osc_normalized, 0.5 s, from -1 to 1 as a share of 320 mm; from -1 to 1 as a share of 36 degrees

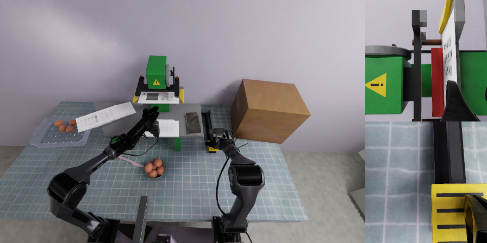R 429 -291 67, 53 0 -84, 1 -100 0, 0. L 474 53 303, 87 -49 0, 0 1 -100, 32. Camera -69 -65 893, 63 -2 -78, 0 -100 3

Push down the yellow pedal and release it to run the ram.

[-0.005, 0.001, 0.135, 0.011, 0.012, -0.005, 1.00, 0.000, 0.000, 0.000, 0.000, 0.000, 0.000, 0.35]
